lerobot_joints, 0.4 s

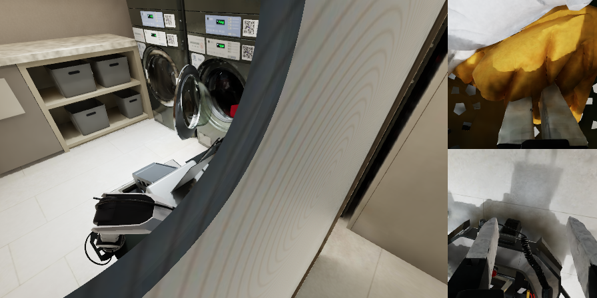R joints 48 95 -51 8 -20 31, 270 -106 458, 23 22 -95, 14 -97 -19, 60. L joints 39 177 -25 -79 -20 -80, 23 451 124, -8 -4 -100, 88 46 -9, 10. Camera 537 -355 1182, -56 59 -59, 72 69 0
{"right_j1.pos": 48.5, "right_j2.pos": 94.6, "right_j3.pos": -51.5, "right_j4.pos": 8.3, "right_j5.pos": -20.0, "right_j6.pos": 31.0, "right_grip.pos": 59, "left_j1.pos": 38.8, "left_j2.pos": 177.4, "left_j3.pos": -25.1, "left_j4.pos": -79.2, "left_j5.pos": -19.8, "left_j6.pos": -80.1, "left_grip.pos": 10}

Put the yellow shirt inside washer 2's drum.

{"right_j1.pos": 48.5, "right_j2.pos": 94.6, "right_j3.pos": -51.5, "right_j4.pos": 8.3, "right_j5.pos": -20.0, "right_j6.pos": 31.0, "right_grip.pos": 59, "left_j1.pos": 39.5, "left_j2.pos": 176.5, "left_j3.pos": -23.3, "left_j4.pos": -79.8, "left_j5.pos": -19.9, "left_j6.pos": -79.4, "left_grip.pos": 0}
